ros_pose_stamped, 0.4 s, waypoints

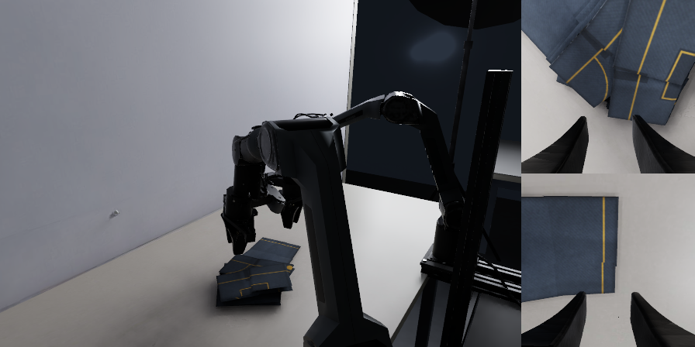R 374 -174 78, 3 0 -100, 15 -99 0, 36. L 369 62 112, 16 -6 -99, -83 54 -17, 36. Camera -127 648 513, 56 -77 -30, -81 -59 0
right_pose: {position: {x: 0.3742, y: -0.1739, z: 0.0780}, orientation: {x: 0.997, y: 0.078, z: 0.017, w: 0.000}}
right_gripper: {position: 0.0361}
left_pose: {position: {x: 0.3687, y: 0.0616, z: 0.1116}, orientation: {x: -0.476, y: 0.875, z: -0.064, w: 0.058}}
left_gripper: {position: 0.0355}

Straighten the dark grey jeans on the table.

right_gripper: {position: 0.0355}
left_pose: {position: {x: 0.3752, y: 0.0701, z: 0.1027}, orientation: {x: -0.435, y: 0.898, z: -0.033, w: 0.061}}
left_gripper: {position: 0.0353}
